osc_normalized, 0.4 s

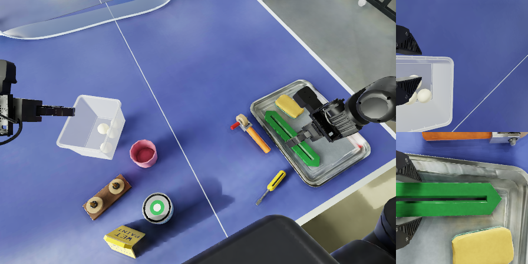R 274 -462 15, 18 2 -98, 12 -99 0, 56. L 652 212 166, 36 -36 -86, -60 -80 9, 36. Camera 145 5 756, 39 -20 -90, -45 -89 0

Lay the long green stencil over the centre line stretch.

[0.009, 0.184, 0.402, 0.012, 0.006, -0.038, 0.23, 0.000, 0.000, 0.000, 0.000, 0.000, 0.000, 0.34]
